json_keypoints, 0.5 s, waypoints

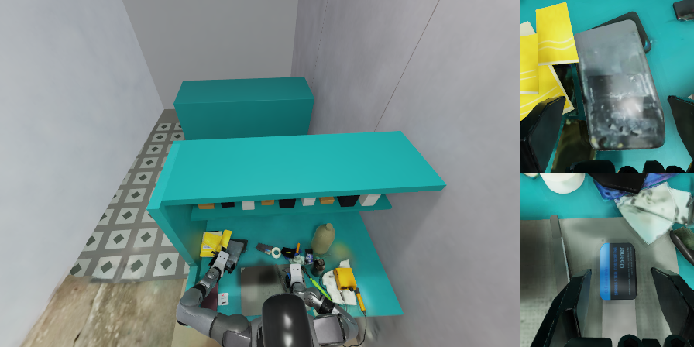R 242 -106 44, 63 0 -78, 0 -100 0, 48. L 331 214 68, 69 -32 -65, -51 -85 -11, 81. Camera -60 63 1131, 67 -4 -74, -6 -100 -1
{"right": {"points": [166.9, -105.4, 137.5, 242.4, -71.9, 44.1, 242.2, -139.5, 44.2]}, "left": {"points": [248.3, 252.5, 146.5, 305.1, 171.1, 62.4, 356.2, 257.1, 73.9]}}

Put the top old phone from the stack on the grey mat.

{"right": {"points": [166.8, -105.5, 137.6, 242.3, -72.0, 44.3, 242.1, -139.8, 44.4]}, "left": {"points": [242.6, 253.0, 139.8, 305.2, 169.1, 62.3, 341.2, 263.7, 55.4]}}
